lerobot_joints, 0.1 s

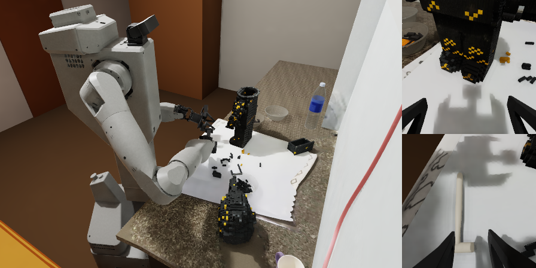R joints -49 -37 91 107 -41 -30 13, 390 109 67, 4 71 -70, 100 -7 -1, 37. L joints -37 5 7 -128 7 24 1, 407 282 121, 92 3 -38, 2 -100 -2, 89. Camera 450 -1053 964, -7 82 -56, 100 9 0
{"right_j1.pos": -49.2, "right_j2.pos": -37.4, "right_j3.pos": 91.0, "right_j4.pos": 107.1, "right_j5.pos": -41.1, "right_j6.pos": -29.9, "right_j7.pos": 13.4, "right_grip.pos": 42, "left_j1.pos": -37.4, "left_j2.pos": 5.5, "left_j3.pos": 7.3, "left_j4.pos": -127.9, "left_j5.pos": 7.1, "left_j6.pos": 23.7, "left_j7.pos": 0.6, "left_grip.pos": 99}

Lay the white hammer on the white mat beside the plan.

{"right_j1.pos": -48.6, "right_j2.pos": -37.1, "right_j3.pos": 91.2, "right_j4.pos": 107.7, "right_j5.pos": -40.4, "right_j6.pos": -29.9, "right_j7.pos": 12.8, "right_grip.pos": 42, "left_j1.pos": -37.4, "left_j2.pos": 5.5, "left_j3.pos": 7.3, "left_j4.pos": -127.9, "left_j5.pos": 7.1, "left_j6.pos": 23.7, "left_j7.pos": 0.6, "left_grip.pos": 99}
